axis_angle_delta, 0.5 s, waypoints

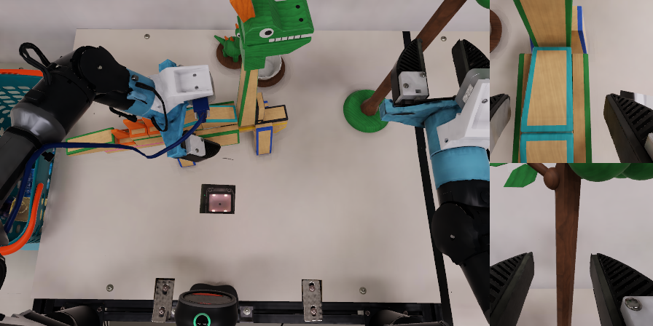R 397 -280 284, 100 -2 -6, -1 -100 4, 49. L 362 49 110, 9 -55 -83, -99 -16 0, 85. Camera 117 -22 690, 28 1 -96, 1 -100 0

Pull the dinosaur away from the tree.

right position: -0.2 -0.2 -0.1; rotation: 0.94 0.08 -0.34 1.5; gripper: 5.0
left position: 0.3 -0.6 -1.2; rotation: -0.45 -0.21 0.87 1.2; gripper: 8.1
